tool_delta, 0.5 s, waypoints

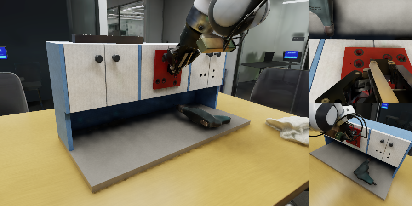R 74 109 703, -33 84 43, -79 0 -61, 21. Camera 360, 1 31 95, 100 -3 0

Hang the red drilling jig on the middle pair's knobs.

R494499499500500500517
